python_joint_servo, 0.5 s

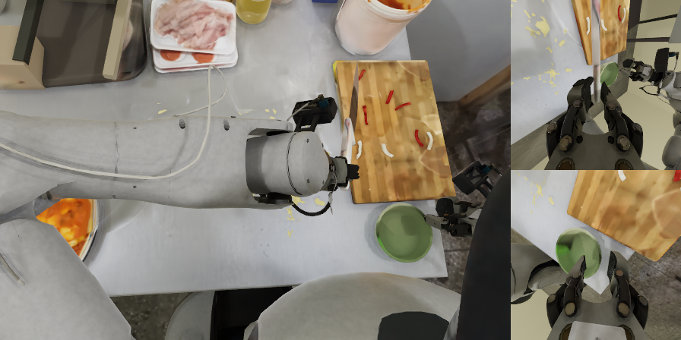R joints 3 26 -20 -135 -4 -12 43, 240 -298 78, 31 47 -83, 47 -83 -30, 41. L joints -19 -55 17 -124 -79 35 0, 304 -67 184, 13 -63 -76, -12 -78 62, 12. Camera 144 189 831, 25 -14 -96, -5 -99 13
right.servo_j([0.047, 0.457, -0.354, -2.359, -0.069, -0.208, 0.757])
right.gripper.move(0.041)
left.servo_j([-0.334, -0.960, 0.288, -2.165, -1.376, 0.609, -0.007])
left.gripper.move(0.012)

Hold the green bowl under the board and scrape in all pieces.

right.servo_j([0.011, 0.374, -0.481, -2.312, -0.168, -0.168, 0.617])
right.gripper.move(0.035)
left.gripper.move(0.000)
